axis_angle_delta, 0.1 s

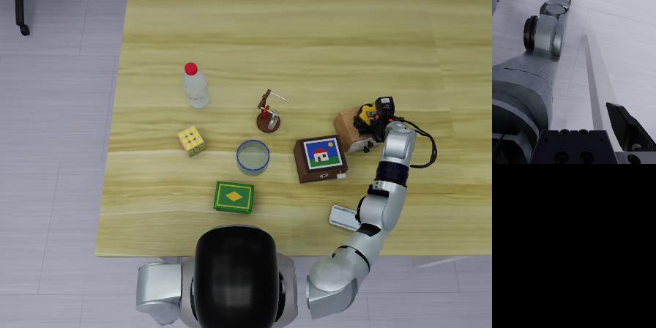R 429 -300 109, 70 10 -71, -14 99 1, 69. L 39 211 -256, 38 8 -92, -25 97 -2, 80. Camera -32 7 975, 35 0 -94, 4 -100 2

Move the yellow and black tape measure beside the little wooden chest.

right position: 0.5 0.2 -1.1; rotation: -0.37 -0.83 0.42 1.3; gripper: 5.0
